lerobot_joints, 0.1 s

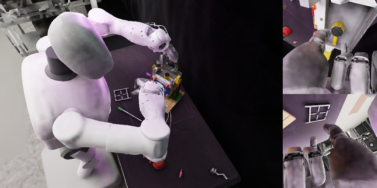R joints 102 -32 -29 101 -82 2 8, 335 59 147, -34 31 -89, -70 -71 2, 31, tips -51 -74 196, -49 -114 197, -27 -77 96, -7 -80 91, 11 -88 81. L joints 102 -28 -11 68 -79 33 -7, 564 70 211, -17 -6 -98, 97 -18 -16, 38, tips -51 71 195, -50 119 195, -27 77 97, -6 80 92, 12 87 83. Camera 120 -559 1063, 22 52 -83, 92 -40 -1
{"right_j1.pos": 101.9, "right_j2.pos": -32.1, "right_j3.pos": -28.5, "right_j4.pos": 101.0, "right_j5.pos": -81.6, "right_j6.pos": 2.2, "right_j7.pos": 7.9, "right_grip.pos": 32, "right_thumb_x.pos": -51.2, "right_thumb_y.pos": -74.3, "right_thumb_z.pos": 196.1, "right_index_x.pos": -48.5, "right_index_y.pos": -114.5, "right_index_z.pos": 196.6, "right_middle_x.pos": -27.1, "right_middle_y.pos": -77.3, "right_middle_z.pos": 96.4, "right_ring_x.pos": -6.6, "right_ring_y.pos": -79.8, "right_ring_z.pos": 91.0, "right_little_x.pos": 11.0, "right_little_y.pos": -87.9, "right_little_z.pos": 81.0, "left_j1.pos": 101.8, "left_j2.pos": -27.6, "left_j3.pos": -10.6, "left_j4.pos": 68.5, "left_j5.pos": -79.3, "left_j6.pos": 33.2, "left_j7.pos": -6.8, "left_grip.pos": 40, "left_thumb_x.pos": -51.1, "left_thumb_y.pos": 71.3, "left_thumb_z.pos": 194.8, "left_index_x.pos": -49.8, "left_index_y.pos": 118.8, "left_index_z.pos": 195.3, "left_middle_x.pos": -27.2, "left_middle_y.pos": 77.1, "left_middle_z.pos": 97.2, "left_ring_x.pos": -6.5, "left_ring_y.pos": 80.5, "left_ring_z.pos": 92.4, "left_little_x.pos": 12.0, "left_little_y.pos": 87.3, "left_little_z.pos": 83.3}

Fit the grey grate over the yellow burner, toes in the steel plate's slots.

{"right_j1.pos": 100.0, "right_j2.pos": -26.1, "right_j3.pos": -31.2, "right_j4.pos": 100.8, "right_j5.pos": -89.4, "right_j6.pos": -0.1, "right_j7.pos": 10.1, "right_grip.pos": 23, "right_thumb_x.pos": -49.2, "right_thumb_y.pos": -77.7, "right_thumb_z.pos": 194.9, "right_index_x.pos": -46.8, "right_index_y.pos": -110.1, "right_index_z.pos": 195.3, "right_middle_x.pos": -27.0, "right_middle_y.pos": -77.2, "right_middle_z.pos": 96.6, "right_ring_x.pos": -6.6, "right_ring_y.pos": -79.9, "right_ring_z.pos": 90.9, "right_little_x.pos": 11.0, "right_little_y.pos": -88.0, "right_little_z.pos": 80.9, "left_j1.pos": 101.8, "left_j2.pos": -27.6, "left_j3.pos": -10.6, "left_j4.pos": 68.5, "left_j5.pos": -79.3, "left_j6.pos": 33.2, "left_j7.pos": -6.8, "left_grip.pos": 43, "left_thumb_x.pos": -50.9, "left_thumb_y.pos": 71.8, "left_thumb_z.pos": 194.7, "left_index_x.pos": -49.6, "left_index_y.pos": 118.4, "left_index_z.pos": 195.2, "left_middle_x.pos": -27.2, "left_middle_y.pos": 77.1, "left_middle_z.pos": 97.2, "left_ring_x.pos": -6.5, "left_ring_y.pos": 80.5, "left_ring_z.pos": 92.4, "left_little_x.pos": 12.0, "left_little_y.pos": 87.4, "left_little_z.pos": 83.1}
